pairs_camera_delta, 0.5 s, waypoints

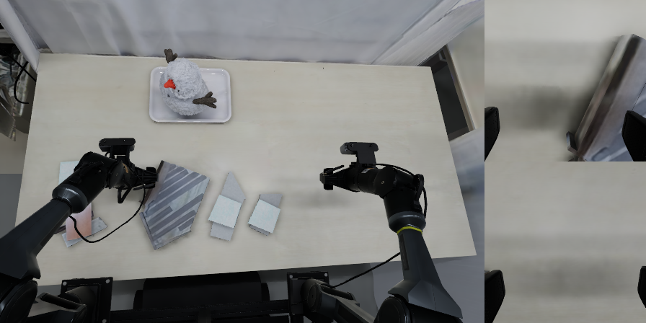R 272 41 772, -14 -1 99, 99 -1 14, 98. L -301 47 765, -12 14 98, 99 3 11, 94. Camera 871, 13 -25 -96

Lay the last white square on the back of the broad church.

R: position x=+0 y=+0 z=+0 grip=+1 | L: position x=-195 y=-43 z=+8 rotation rx=-4.8 ry=-3.1 rz=-10.5 grip=+2
